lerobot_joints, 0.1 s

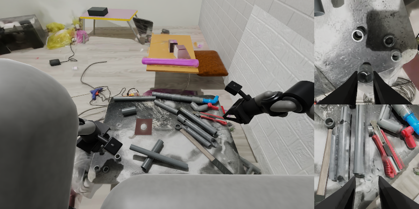R joints 9 68 5 -140 39 58 -28, 453 -208 130, 36 41 -83, 72 -69 -3, 30. L joints -40 90 -70 -128 -26 5 -49, 332 272 90, 4 -7 -100, -88 47 -6, 20. Torso joints 160. Base. Camera 63 58 611, 68 2 -73, 1 -100 -2
{"right_j1.pos": 8.6, "right_j2.pos": 68.3, "right_j3.pos": 5.0, "right_j4.pos": -140.3, "right_j5.pos": 39.5, "right_j6.pos": 57.9, "right_j7.pos": -27.6, "right_grip.pos": 34, "left_j1.pos": -39.6, "left_j2.pos": 89.8, "left_j3.pos": -70.0, "left_j4.pos": -127.8, "left_j5.pos": -26.0, "left_j6.pos": 4.9, "left_j7.pos": -48.8, "left_grip.pos": 22, "t1.pos": 160.0, "forward.pos": 0.0, "left.pos": 0.0, "turn_left.pos": 0.0}

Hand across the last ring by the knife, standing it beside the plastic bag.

{"right_j1.pos": 7.8, "right_j2.pos": 68.6, "right_j3.pos": 4.1, "right_j4.pos": -140.3, "right_j5.pos": 39.5, "right_j6.pos": 57.9, "right_j7.pos": -27.0, "right_grip.pos": 34, "left_j1.pos": -37.5, "left_j2.pos": 87.3, "left_j3.pos": -70.4, "left_j4.pos": -125.6, "left_j5.pos": -29.4, "left_j6.pos": 7.3, "left_j7.pos": -49.5, "left_grip.pos": 16, "t1.pos": 160.0, "forward.pos": -0.1, "left.pos": 0.1, "turn_left.pos": 0.0}
